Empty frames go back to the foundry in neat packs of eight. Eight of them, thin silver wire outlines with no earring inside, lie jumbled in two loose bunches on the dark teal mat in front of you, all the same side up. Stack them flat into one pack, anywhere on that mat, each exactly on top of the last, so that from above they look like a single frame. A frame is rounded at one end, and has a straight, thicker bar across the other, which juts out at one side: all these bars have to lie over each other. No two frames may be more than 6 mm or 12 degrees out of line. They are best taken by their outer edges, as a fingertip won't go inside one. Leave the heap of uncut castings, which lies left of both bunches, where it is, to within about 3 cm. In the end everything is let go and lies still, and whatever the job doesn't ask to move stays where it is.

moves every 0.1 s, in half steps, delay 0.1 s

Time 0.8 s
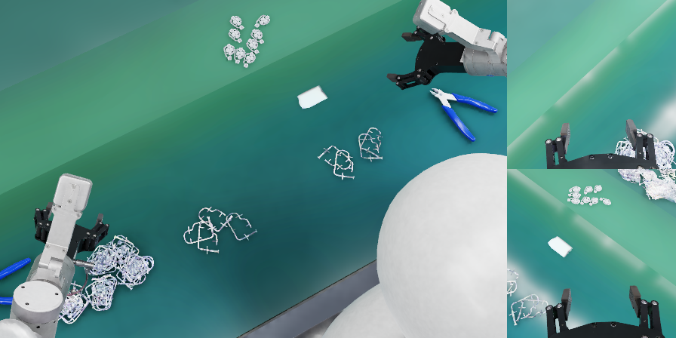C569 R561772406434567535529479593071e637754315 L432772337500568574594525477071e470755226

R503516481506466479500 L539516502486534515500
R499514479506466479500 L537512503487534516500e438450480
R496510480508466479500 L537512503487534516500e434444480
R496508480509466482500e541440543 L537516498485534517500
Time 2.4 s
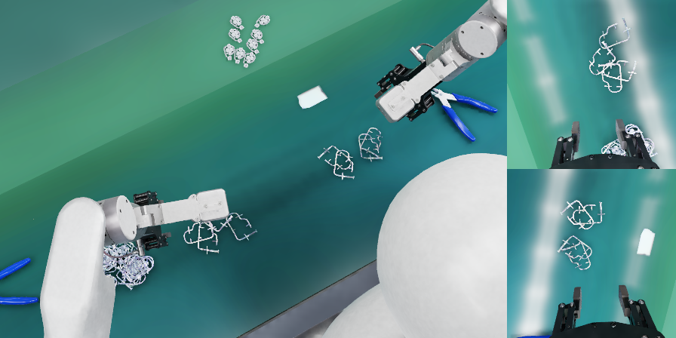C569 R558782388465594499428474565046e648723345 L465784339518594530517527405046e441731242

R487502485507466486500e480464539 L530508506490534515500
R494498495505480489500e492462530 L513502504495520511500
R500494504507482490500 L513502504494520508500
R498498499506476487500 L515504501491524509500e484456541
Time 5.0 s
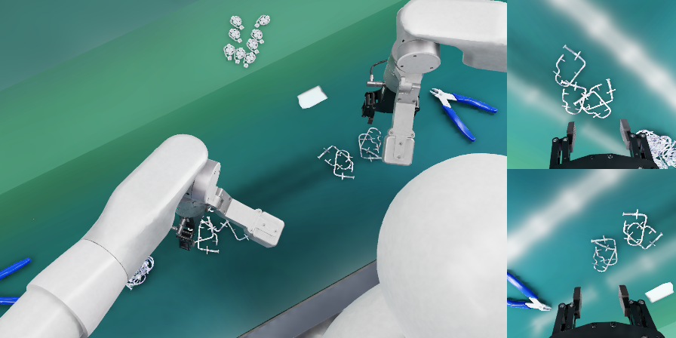C569 R557784383500600500400500505046e633702364 L476794339499600504470504405057e437703273

L510516494503490499500
L508516497503486499500e501488507
L504516496500488500500e502482510
L500508500502492501500
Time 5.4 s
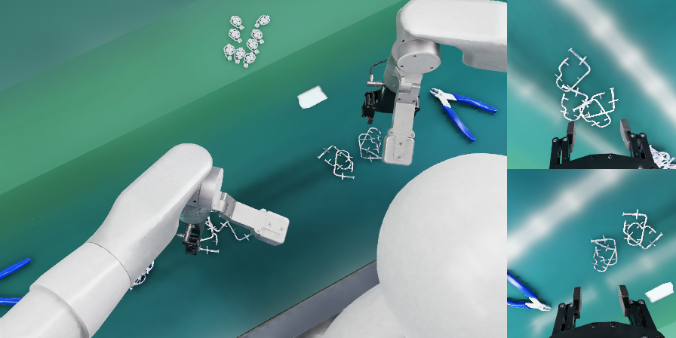C569 R557784383500600500400500505046e633702364 L477797338498600506478505403057e437703273

L503510499503488499500
L504512496503488499500
L506512496503486499500
L504510496503482499500e499498502
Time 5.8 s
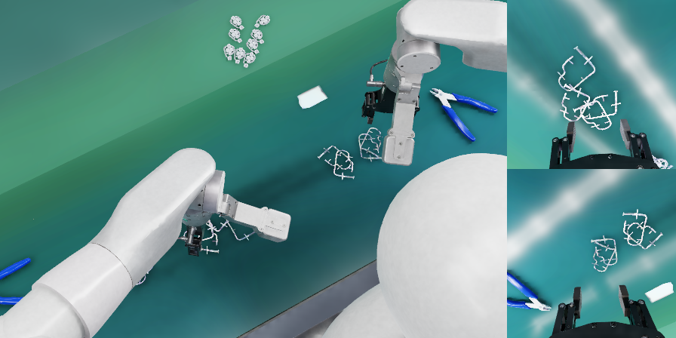C569 R557784383500600500400500505046e633702364 L477799338498600508489508401057e437703273

L504508496501484498500e499496502
L501504498503490499500
L504502502
L504502497
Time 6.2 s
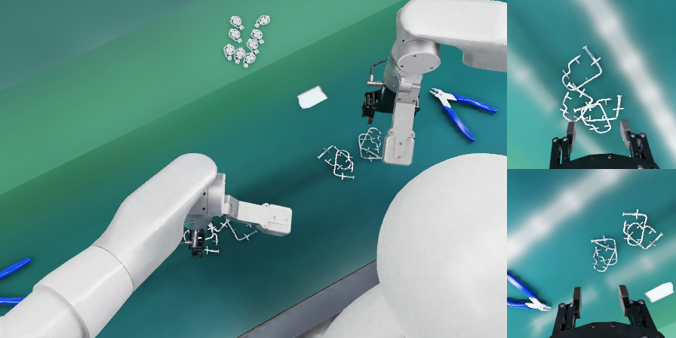C569 R557784383500600500400500505046e633702364 L477800338497599510495510401057e437703273

hold
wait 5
L505504498499512502500
L508506497498522504500
L510506498500526504500
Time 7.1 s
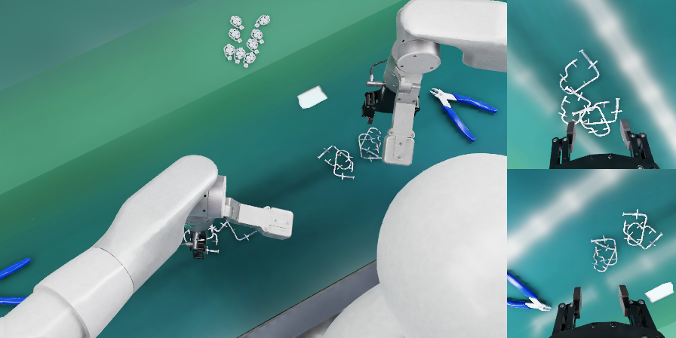C569 R557784383500600500400500505046e633702364 L479801338498600509488509401057e437703273

L504502502501516503500
L504502500500522504488
L506504501501534507488
L506504501500532504491
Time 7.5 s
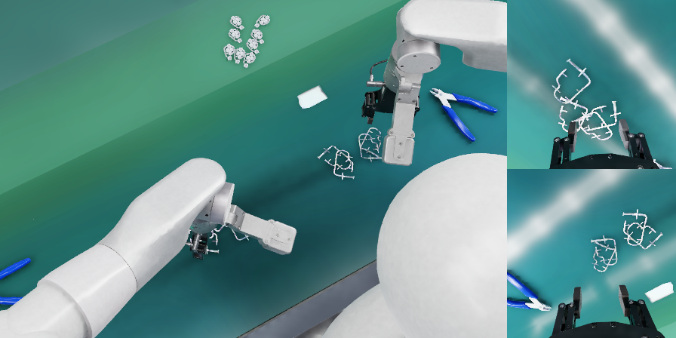C569 R557784383500600500400500505046e633702364 L480802338496599510470509405047e438702275

L504502502500524504500
L498498504498558508500
L499498502496596512500
L495498502497606514500
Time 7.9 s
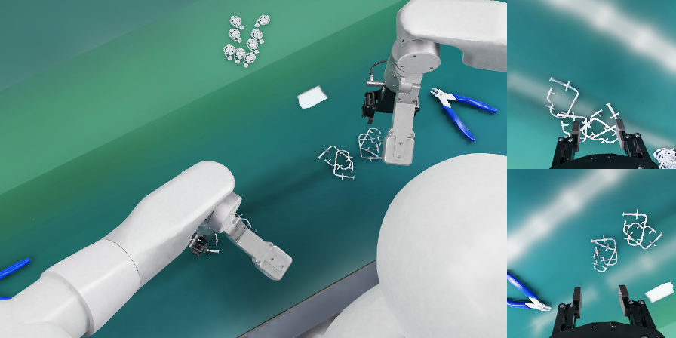C569 R557784383500600500400500505046e633702364 L481802337497599511432505427045e439699278

L496498503496606513500
L496498503496606513500
L495498502496606513500e504490509
L494498499496560507500e500502500
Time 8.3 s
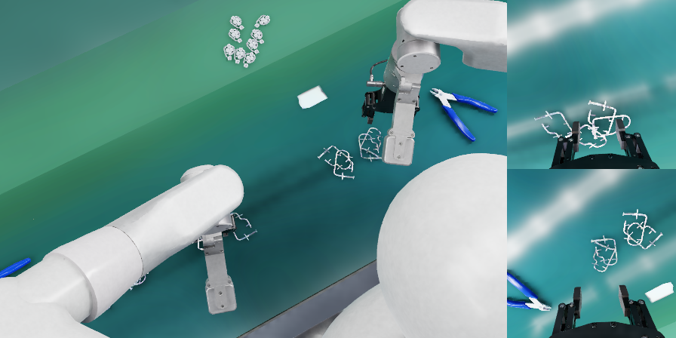C569 R557784383500600500400500505046e633702364 L481802337496599511400496502045e440694281

L500500500499514502500
hold
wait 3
L499510502
L497522501498498499500
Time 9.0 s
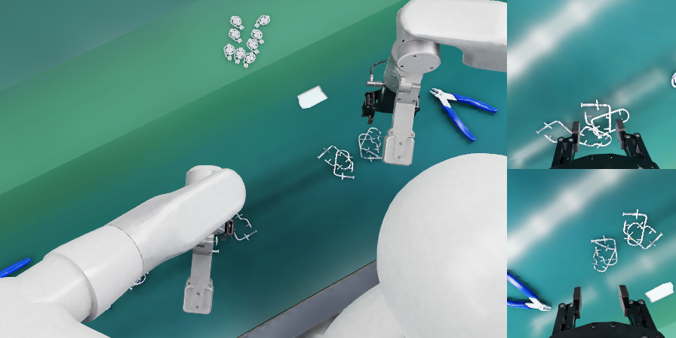C569 R557784383500600500400500505046e633702364 L480803338496599511400495505045e440695281

L498522499
L498516499
L500508500
L500504500
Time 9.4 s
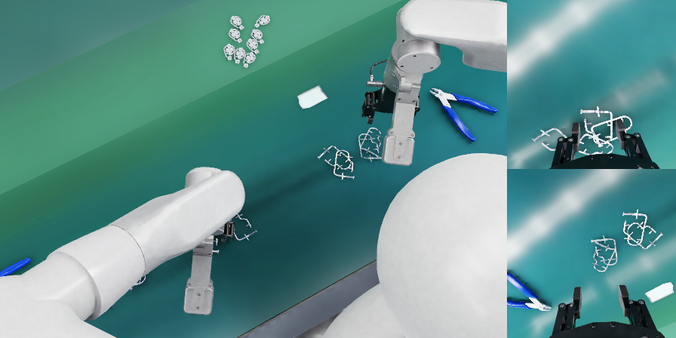C569 R557784383500600500400500505046e633702364 L480806338496599510400496504045e441696282

L500504500500500500484
L500504500500500500484
L501504498500500500489
L502504496
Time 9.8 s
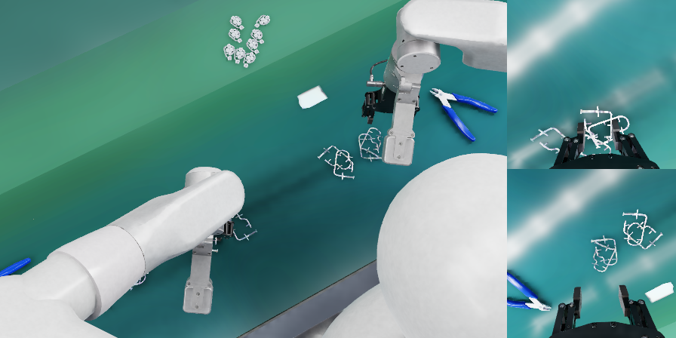C569 R557784383500600500400500505046e633702364 L480806338496599511400495504033e441696282

L502504496
L502504496
L502502496499500497506
L502502496
L502494496
L502486496
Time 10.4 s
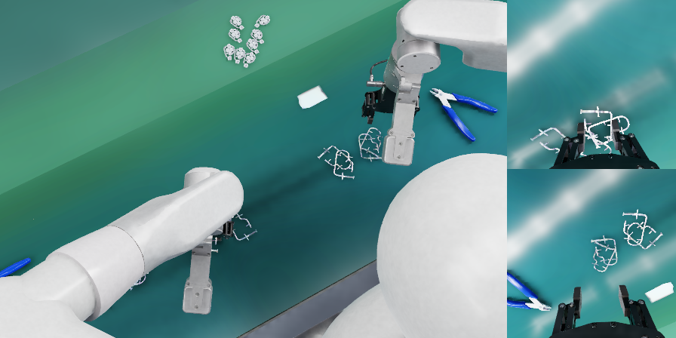C569 R557784383500600500400500505046e633702364 L480806338496599510400496504033e441696282

L501474498
L496462504
L497472505
L497488505
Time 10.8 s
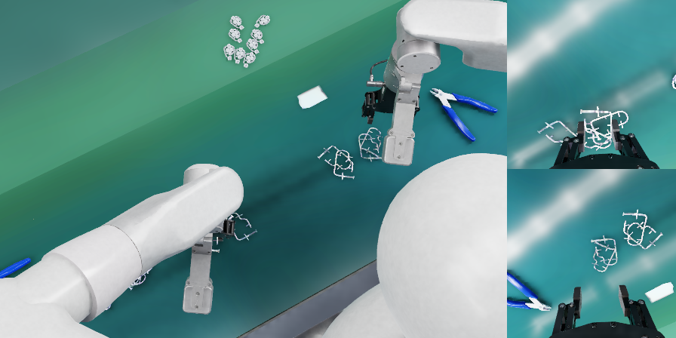C569 R557784383500600500400500505046e633702364 L481801337497599510400497504033e440694281

L497496501
L496496503
L496496503
L496498503
L496498503
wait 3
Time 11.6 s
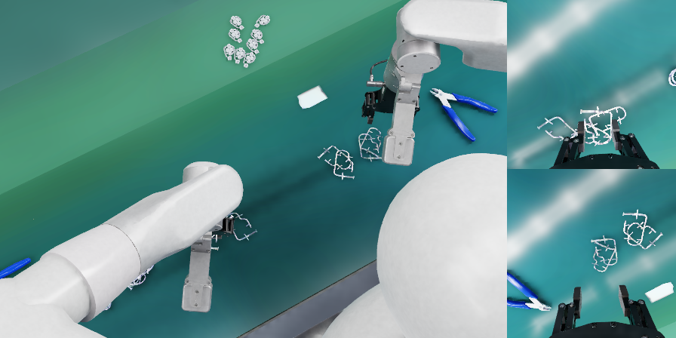C569 R557784383500600500400500505046e633702364 L480800338497599510400496504033e441693282

hold
L509498504500496500500
L517498511498492499500
L535498524496492498500
L546500532496492498500
L555502534498492499500
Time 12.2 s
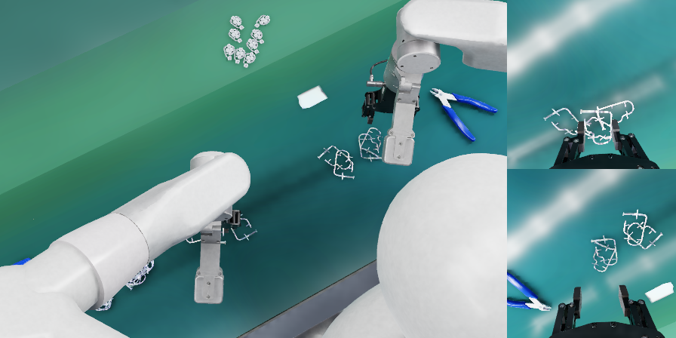C569 R557784383500600500400500505046e633702364 L486800342497600508400497497033e444694286

L553504533498492499500
L550504530496492498500
L547504528496492498500
L543506526497492496500e528524530
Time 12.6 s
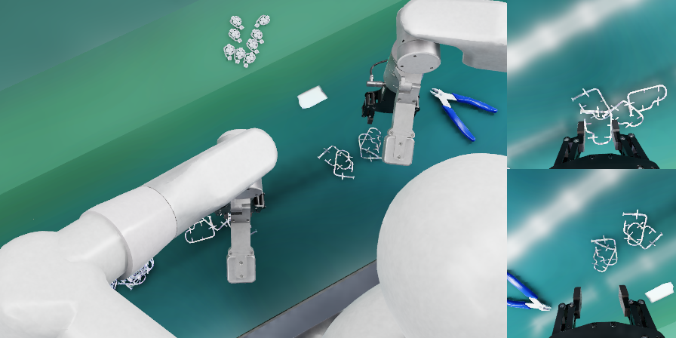C569 R557784383500600500400500505046e633702364 L495800348497600506400498491033e450696295

L541508525497490496500e526526524
L538510521496490498500
L537508521496492498500
L534510517496492498500
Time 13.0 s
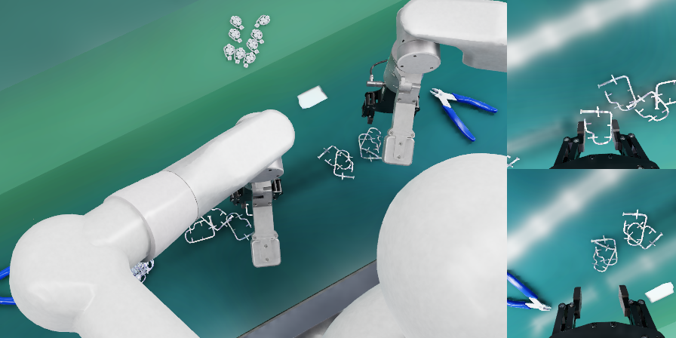C569 R557784383500600500400500505046e633702364 L502801353499600503401499484033e455699300

L529510514498490499500
L519508507
L515508505498496499500
L517510506496494498500
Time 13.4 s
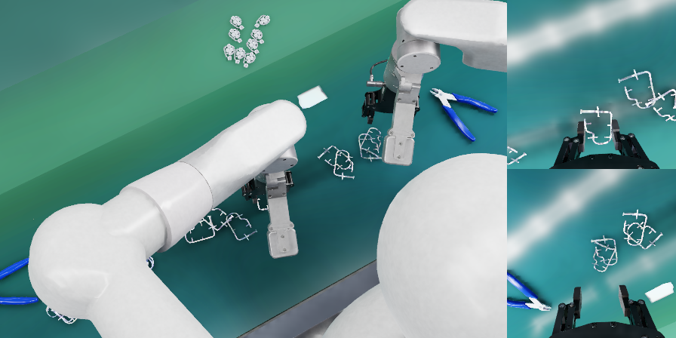C569 R557784383500600500400500505046e633702364 L506802356499600502402499478033e459701303

L517510506496494498500
L512510504498494499500
L510510503498494499500
L511510501498494499500
